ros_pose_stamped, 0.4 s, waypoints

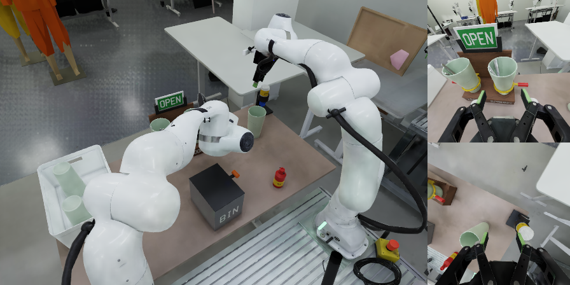R 675 -484 223, 10 15 -98, 44 -89 -9, 69. L 567 -81 195, 88 1 -48, 1 -100 0, 83. Camera -182 337 982, 59 -38 -72, -54 -84 1
right_pose: {position: {x: 0.6746, y: -0.4842, z: 0.2233}, orientation: {x: -0.970, y: -0.225, z: -0.063, w: 0.061}}
right_gripper: {position: 0.0685}
left_pose: {position: {x: 0.5674, y: -0.0808, z: 0.1952}, orientation: {x: -0.860, y: -0.007, z: -0.510, w: 0.001}}
left_gripper: {position: 0.0834}

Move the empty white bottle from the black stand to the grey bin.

right_pose: {position: {x: 0.6835, y: -0.5384, z: 0.2300}, orientation: {x: -0.990, y: -0.140, z: -0.024, w: 0.028}}
right_gripper: {position: 0.0681}
left_pose: {position: {x: 0.5646, y: -0.0807, z: 0.2261}, orientation: {x: -0.861, y: -0.006, z: -0.509, w: 0.001}}
